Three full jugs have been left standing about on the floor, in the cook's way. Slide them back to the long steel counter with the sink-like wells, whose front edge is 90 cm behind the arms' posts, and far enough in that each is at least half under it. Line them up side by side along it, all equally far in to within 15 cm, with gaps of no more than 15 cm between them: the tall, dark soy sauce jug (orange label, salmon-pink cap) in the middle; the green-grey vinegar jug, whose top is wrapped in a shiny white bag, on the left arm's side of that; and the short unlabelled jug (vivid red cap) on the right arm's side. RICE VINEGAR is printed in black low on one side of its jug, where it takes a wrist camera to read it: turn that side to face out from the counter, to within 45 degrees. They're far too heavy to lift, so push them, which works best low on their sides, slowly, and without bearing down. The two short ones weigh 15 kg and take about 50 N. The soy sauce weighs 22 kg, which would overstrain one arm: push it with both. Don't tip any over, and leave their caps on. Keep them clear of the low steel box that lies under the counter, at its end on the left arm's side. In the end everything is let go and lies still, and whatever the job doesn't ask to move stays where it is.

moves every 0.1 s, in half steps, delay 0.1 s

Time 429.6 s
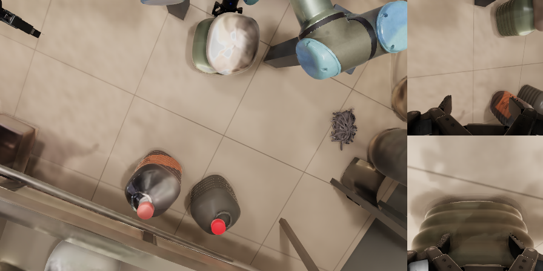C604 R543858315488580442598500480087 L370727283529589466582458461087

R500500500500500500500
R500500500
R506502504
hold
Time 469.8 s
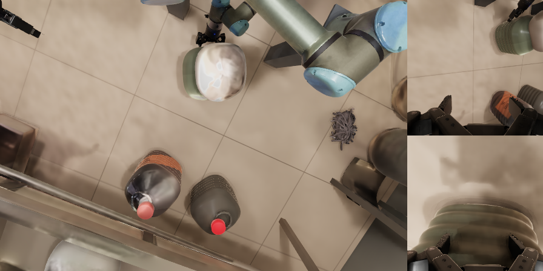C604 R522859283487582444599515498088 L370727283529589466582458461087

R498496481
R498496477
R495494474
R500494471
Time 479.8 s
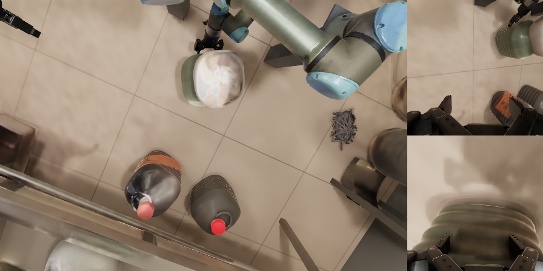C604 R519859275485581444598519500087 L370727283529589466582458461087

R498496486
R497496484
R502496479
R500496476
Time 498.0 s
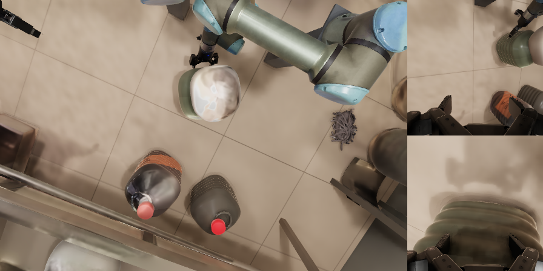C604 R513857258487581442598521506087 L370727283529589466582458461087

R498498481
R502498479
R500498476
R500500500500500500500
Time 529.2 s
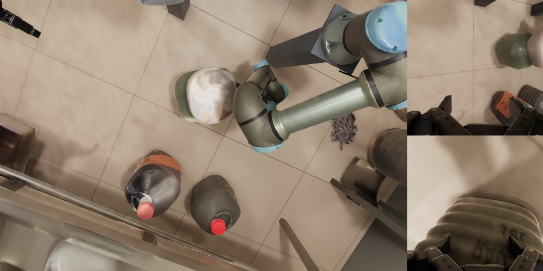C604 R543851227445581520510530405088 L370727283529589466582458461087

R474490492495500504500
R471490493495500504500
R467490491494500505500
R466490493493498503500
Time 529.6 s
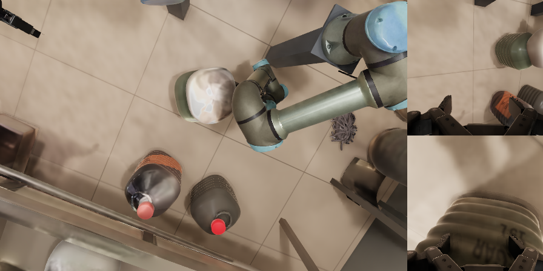C604 R543851227444581519510529405087 L370727283529589466582458461087

R465488491494498505500
R465490491494498505500
R500500500500500500500
R500500500
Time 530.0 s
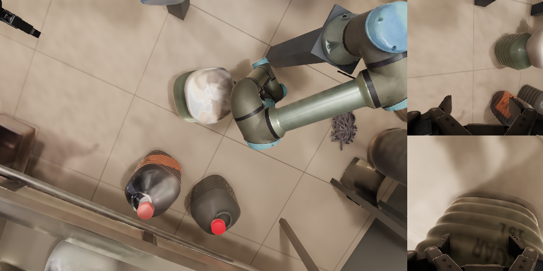C604 R541850227444581517511527404087 L370727283529589466582458461087

R507500501
hold
hold
R493494499497500503500
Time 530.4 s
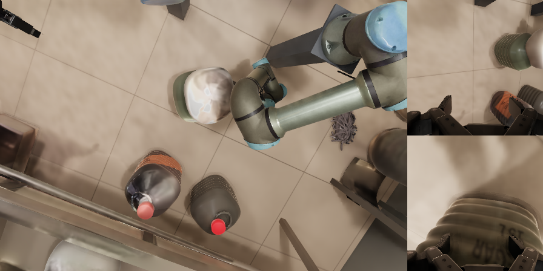C604 R542850227445581517511528405087 L370727283529589466582458461087

R484488498496500506500
R481488497496500506500
R484490498
R481488497
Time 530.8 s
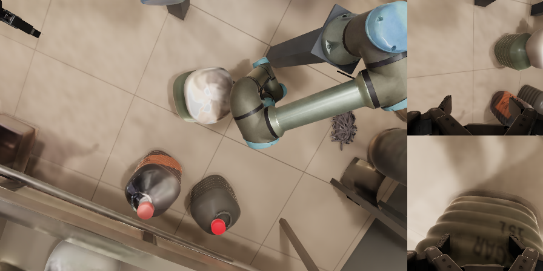C604 R541850227443581516511527404088 L370727283529589466582458461087

R479486498
R476486495
R469484494495500504500
R468486497495500504500
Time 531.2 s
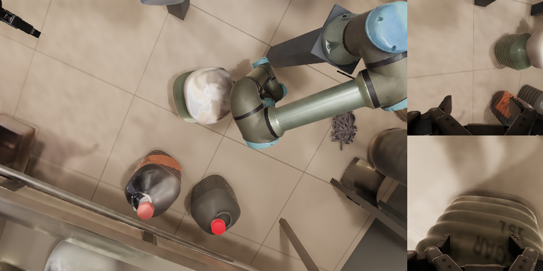C604 R541850227444581516511527404087 L370727283529589466582458461087

R462484493494500505500
R461484496493500503500
R459484492494500505500
R458486495492500506500
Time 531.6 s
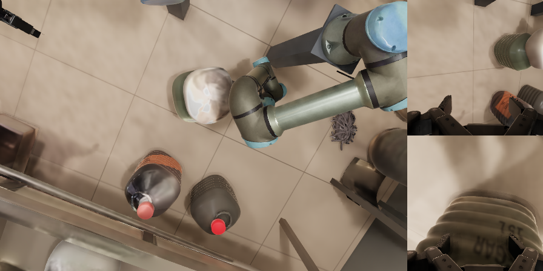C604 R540849228444582514512525404088 L370727283529589466582458461087

R500500500500500500500
R500500500
R504500500
hold
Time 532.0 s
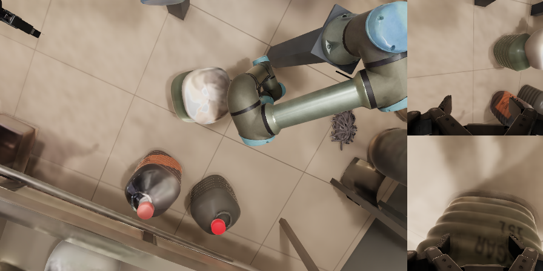C604 R539849227444582514512524404087 L370727283529589466582458461087

hold
R493494499497498503500
R482488499496496506500
R481488502496496506500
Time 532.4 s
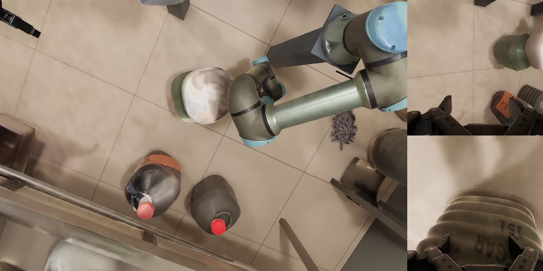C604 R538848227443581512513524404088 L370727283529589466582458461087

R483490501
R475488503
R472486502
R500500500500500500500
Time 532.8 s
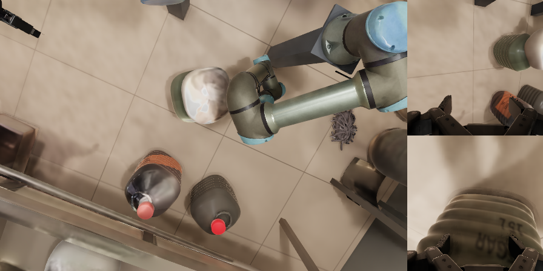C604 R538848228443581512513524404087 L370727283529589466582458461087

hold
R514500496
R512500497
R510500498
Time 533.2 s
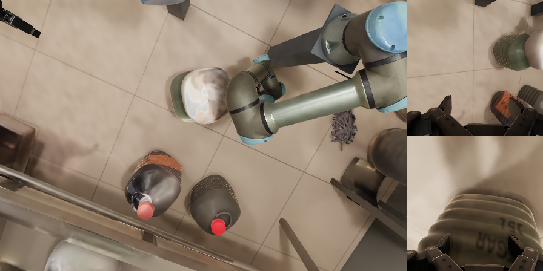C604 R538847228443581512513523404087 L370727283529589466582458461087

R508512503
R513524505
R516534506499502503500
R515530504
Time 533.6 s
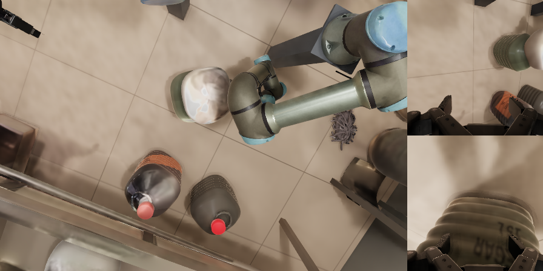C604 R540850228442581512513523404087 L370727283529589466582458461087

R510532502
R505532502
R503538503
R502528504
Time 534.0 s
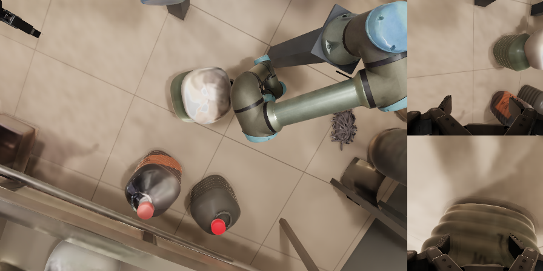C604 R541855228441580512512523403087 L370727283529589466582458461087

R492516501
R484506498
R478498499
R474490496
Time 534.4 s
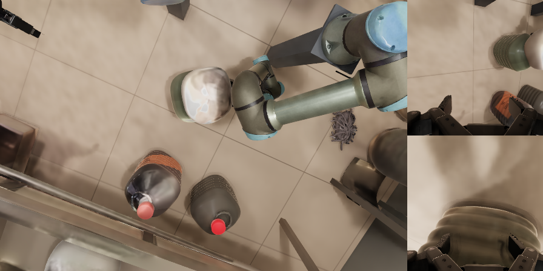C604 R539858228442580512512523403087 L370727283529589466582458461087

R479488498
R487492499
R487492501
R484490498
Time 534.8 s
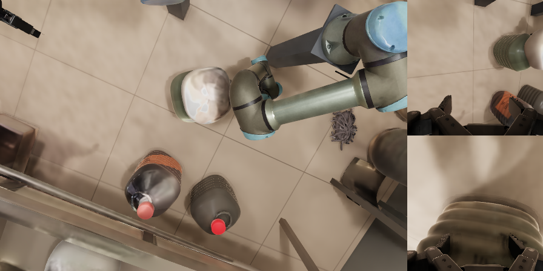C604 R537857228442581512512523403087 L370727283529589466582458461087

R481490497
R480492494496500502500
R477490493
R474488492
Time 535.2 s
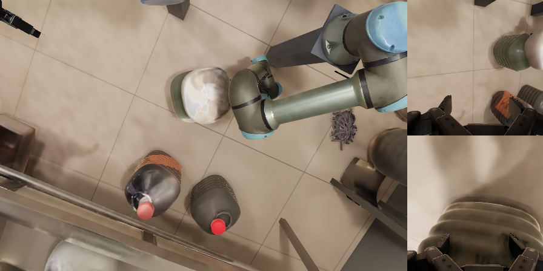C604 R537857229443581512512523403088 L370727283529589466582458461087

R472486491495498504500
R470488492495498504500
R457486488494498505500
R461488491494498505500
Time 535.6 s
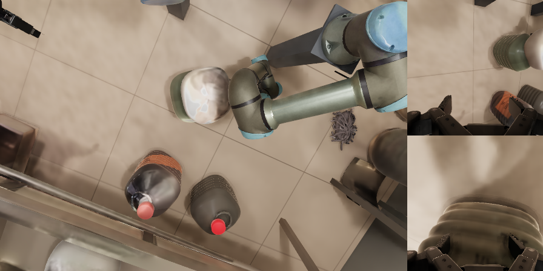C604 R538857229444582511513522403087 L370727283529589466582458461087

R500500500500500500500
R500500500
R512504501
R508504499
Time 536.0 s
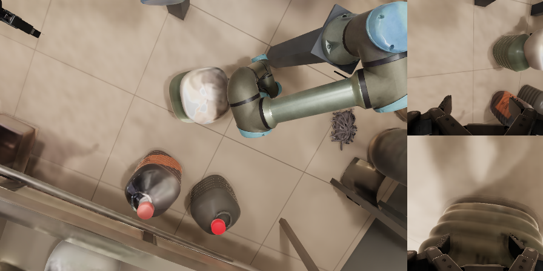C604 R537856229444582511513522403087 L370727283529589466582458461087

R506504499
hold
hold
R491494500497500503500
R482490499498498505500
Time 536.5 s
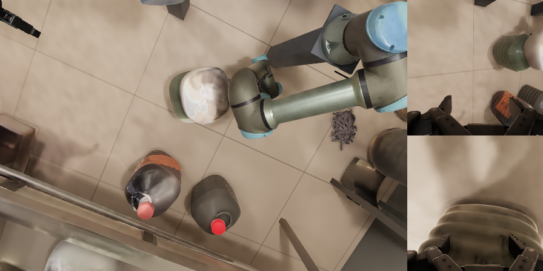C604 R537857229443582511513522403087 L370727283529589466582458461087

R481490497
R488492497
R486492498
R483488497
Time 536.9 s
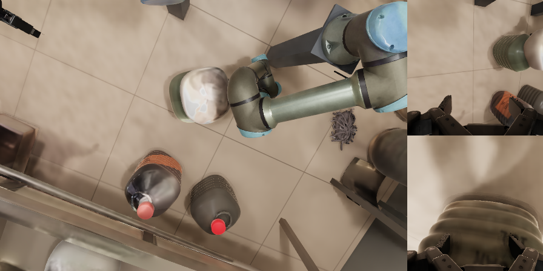C604 R536856229442581510513522403088 L370727283529589466582458461087

R480490496
R478490495497500503500
R473488494
R466488493495502504500
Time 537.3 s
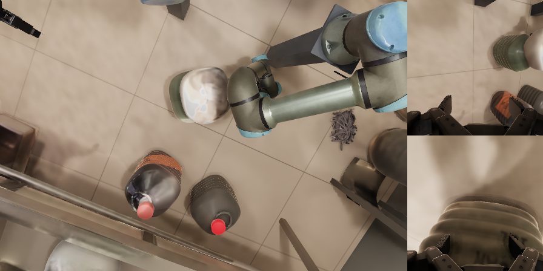C604 R536855229442581510513522403087 L370727283529589466582458461087

R464488492495500502500
R464486492494500505500
R461488491493500503500
R500500500500500500500
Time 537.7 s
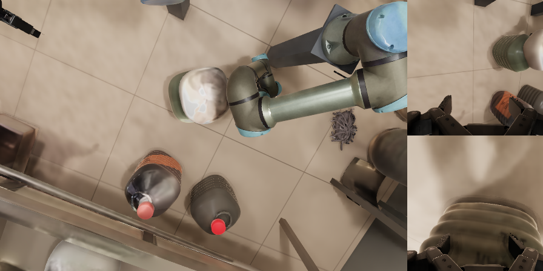C604 R536855229443582510514521403087 L370727283529589466582458461087

R500500500
R510498502
R506500499
hold
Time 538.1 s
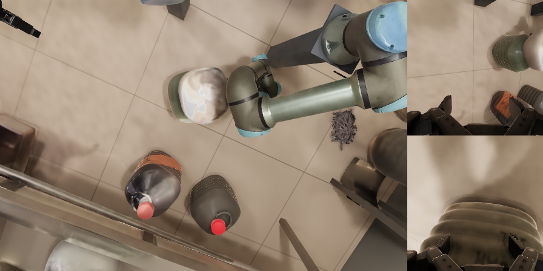C604 R536855229443582510514521403087 L370727283529589466582458461087

R490492498497500503500
R480488496496502506500
R478486495
R482490495
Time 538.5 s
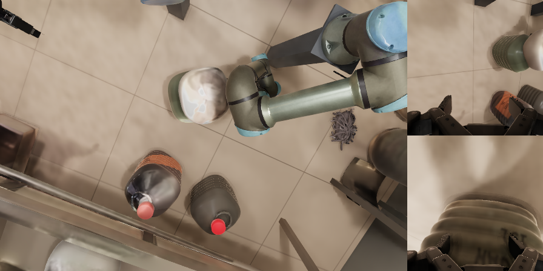C604 R534854229442581509513520403087 L370727283529589466582458461087

R482490495
R480488494
R475486494
R473486493
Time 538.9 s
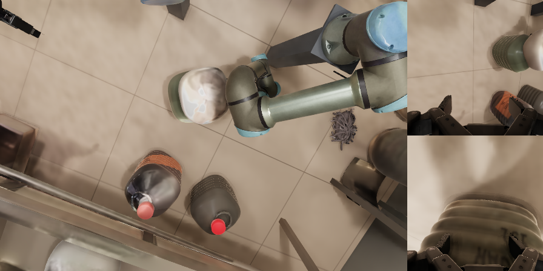C604 R534854229443581509513520403088 L370727283529589466582458461087

R471486493
R469486494495500504500
R461484491495500504500
R460484494495500504500
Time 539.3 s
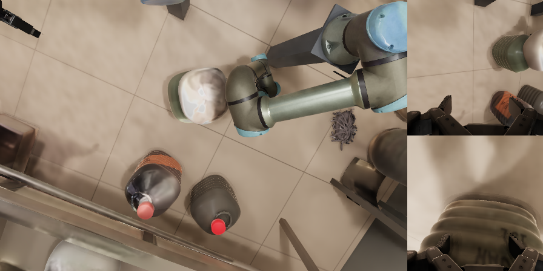C604 R535854229444582509514520403087 L370727283529589466582458461087

R500500500500500500500
R500500500
R512504501
R509504500
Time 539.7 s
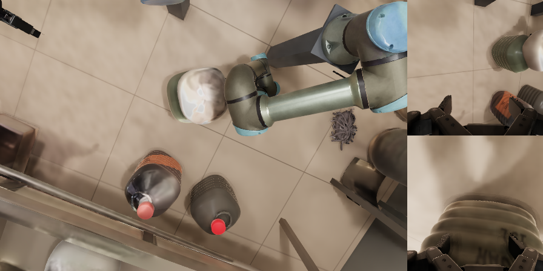C604 R534854229444582508514520403087 L370727283529589466582458461087

R506504499
R492494497499500503500
R482490495498500505500
R480488496
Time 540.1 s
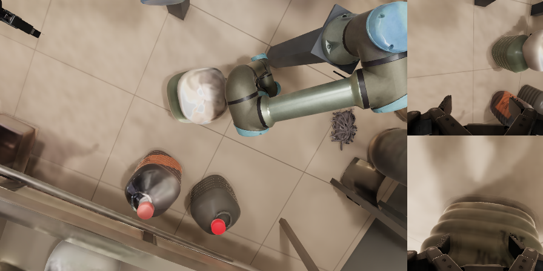C604 R534854229443582508514520403087 L370727283529589466582458461087

R482490495
R488490497
R483490497
R480490496
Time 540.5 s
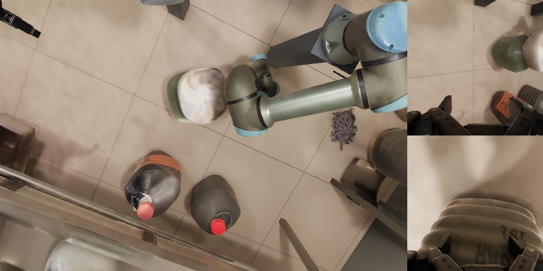C604 R533853228443582508514519403088 L370727283529589466582458461087

R478490495
R475490494497500503500
R473488494495500504500
R471486493495500504500
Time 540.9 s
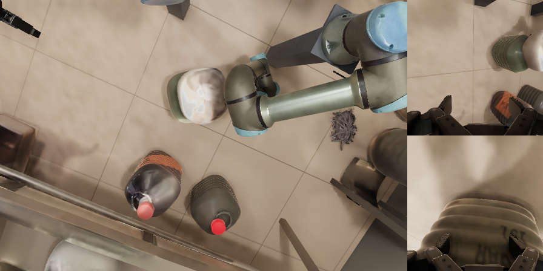C604 R533853228443582508514519403088 L370727283529589466582458461087

R471484493496500506500
R469484494496500506500
R468484492496500506500
R464482492494500507500
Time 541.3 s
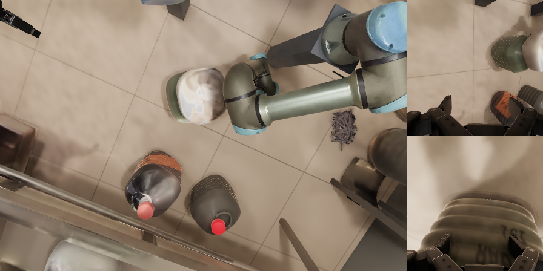C604 R532853228443582507514518403088 L370727283529589466582458461087

R462484493494500505500
R455482492494500505500
R457484493494498505500
R500500500500500500500
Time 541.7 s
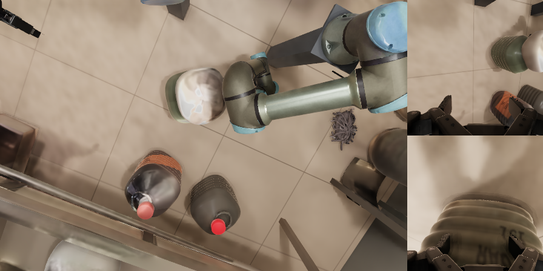C604 R531853228443582505515516402087 L370727283529589466582458461087

R500500500
R512504501
R508504499
R504502500
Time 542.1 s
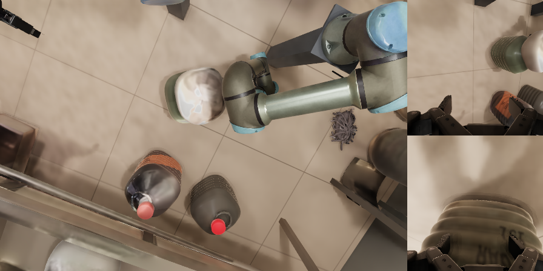C604 R532853228444582506514517402087 L370727283529589466582458461087

hold
R490494498500500504500
R482490495501500506500
R480488496
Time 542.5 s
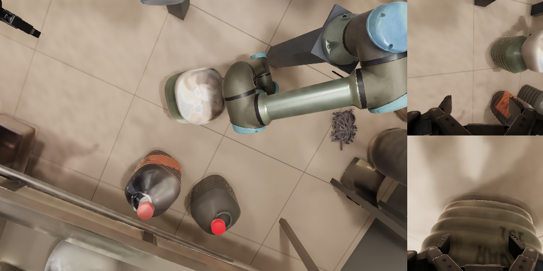C604 R531852228442582506514517402087 L370727283529589466582458461087

R486490498
R488492497
R483490497
R480490496
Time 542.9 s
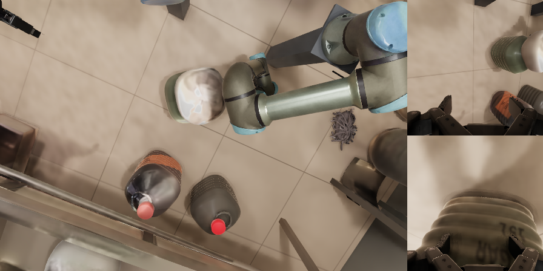C604 R530852228442581506514518403088 L370727283529589466582458461087

R478488495496500502500
R475488494
R473486493495500504500
R471486493496500506500
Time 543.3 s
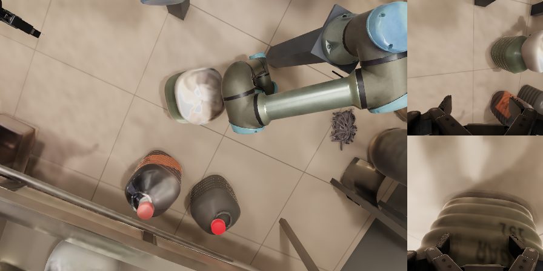C604 R530852228443582505515517402088 L370727283529589466582458461087

R468484492496500506500
R466482493496500506500
R466482493496500506500
R466482493495500504500
